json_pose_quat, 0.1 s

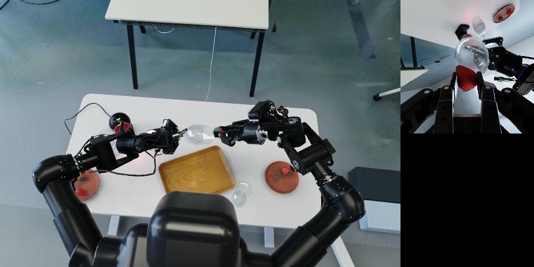R 438 -68 380, 23 80 -56, -80 48 35, 31. L 469 77 270, 54 -49 -68, -83 -17 -54, 10. Camera -41 -29 1293, 45 3 -89, 10 -100 2
{"right": {"position": [0.438, -0.068, 0.380], "rotation": [0.305, -0.365, 0.804, 0.356], "gripper": 0.031}, "left": {"position": [0.469, 0.077, 0.270], "rotation": [0.019, -0.653, 0.644, -0.398], "gripper": 0.010}}

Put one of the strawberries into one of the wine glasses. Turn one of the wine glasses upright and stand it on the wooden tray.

{"right": {"position": [0.438, -0.061, 0.383], "rotation": [0.305, -0.369, 0.802, 0.357], "gripper": 0.020}, "left": {"position": [0.476, 0.074, 0.281], "rotation": [0.027, -0.647, 0.646, -0.404], "gripper": 0.000}}
